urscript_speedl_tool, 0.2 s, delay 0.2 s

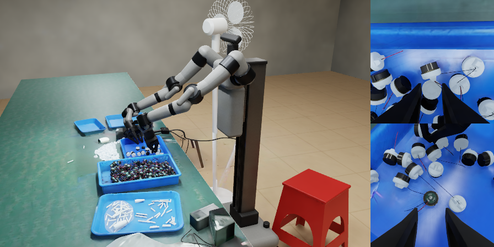R -262 799 1882, 52 73 -45, -66 1 -75, 31. L -167 811 1795, 26 95 18, 29 10 -95, 23. Camera 836, 0 34 94, 100 0 0

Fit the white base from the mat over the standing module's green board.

speedl(in_tool([0.000, 0.000, 0.000, 0.00, 0.00, 0.00]), a=5) # right
rq_move(167) # right
speedl(in_tool([-0.005, -0.009, -0.006, 0.01, -0.01, -0.01]), a=5) # left
rq_move(205) # left
